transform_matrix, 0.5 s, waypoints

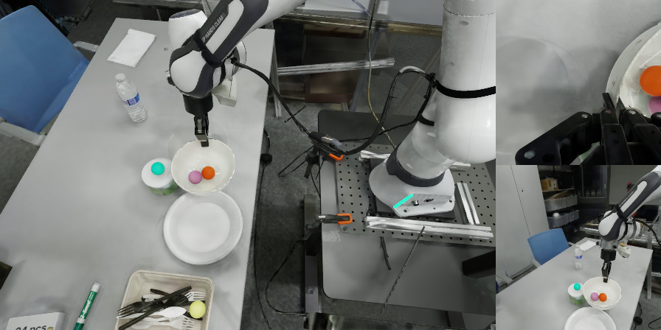R 549 -71 84, -5 30 -95, -14 94 30, 5. Camera 378 403 776, 5 -51 -86, -100 -9 0
matrix: -0.988 -0.142 -0.054 0.549 -0.151 0.942 0.300 -0.071 0.009 0.305 -0.952 0.084; gripper: 0.005

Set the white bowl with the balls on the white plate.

matrix: -0.990 -0.133 -0.047 0.543 -0.141 0.942 0.304 0.046 0.004 0.308 -0.951 0.074; gripper: 0.000
